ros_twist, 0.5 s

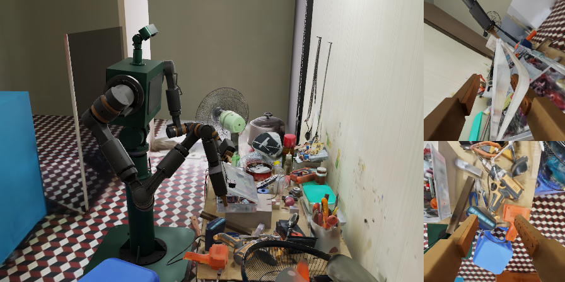R 436 -438 217, 26 3 -97, 12 -99 0, 39. L 420 -86 207, 26 -97 -4, -51 -10 -85, 34. Camera 525 -1776 939, -10 93 -34, 99 10 0

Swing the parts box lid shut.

right_twist: {linear: {x: 0.000, y: 0.000, z: 0.000}, angular: {x: 0.00, y: 0.00, z: 0.00}}
right_gripper: {position: 0.039}
left_twist: {linear: {x: -0.039, y: -0.004, z: -0.079}, angular: {x: 0.16, y: -0.59, z: -0.04}}
left_gripper: {position: 0.034}
